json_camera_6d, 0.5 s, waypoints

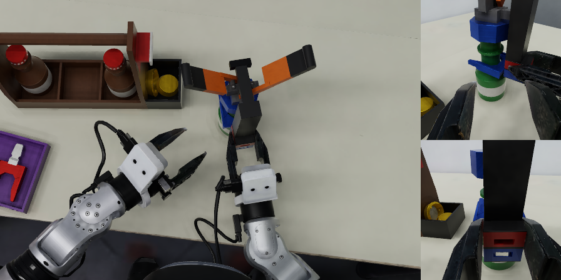R 50 -7 908, -17 -95 25, 98 -15 8, 30. L -30 8 875, 75 -56 35, 64 74 -19, 43. Camera 967, 0 -25 -97
{"right": {"position": [0.050, -0.007, 0.908], "rotation": [0.037, -0.259, -0.965, 0.985, -0.154, 0.079], "gripper": 0.030}, "left": {"position": [-0.030, 0.008, 0.875], "rotation": [0.152, -0.371, -0.916, 0.643, 0.741, -0.193], "gripper": 0.043}}

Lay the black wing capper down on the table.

{"right": {"position": [0.051, -0.012, 0.899], "rotation": [0.038, -0.257, -0.966, 0.985, -0.153, 0.079], "gripper": 0.000}, "left": {"position": [-0.030, 0.008, 0.875], "rotation": [0.153, -0.371, -0.916, 0.643, 0.741, -0.193], "gripper": 0.043}}
